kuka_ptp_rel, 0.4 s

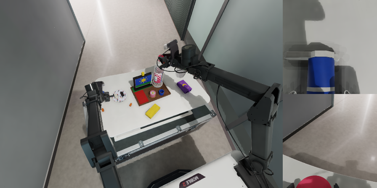R joints 17 125 113 -4 0 -1, 631 -108 244, 90 28 -32, 30 -95 1, 30. L joints 0 150 131 -30 7 9, 658 288 13, 63 -11 -77, -19 -98 -1, 41. Camera 142 209 709, 52 -20 -83, -37 -93 0

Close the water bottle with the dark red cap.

R: PTP_REL {A1 -0.01, A2 1.75, A3 6.21, A4 -8.85, A5 0.07, A6 -0.04}
R: GRIP(0.0)
L: GRIP(41.7)
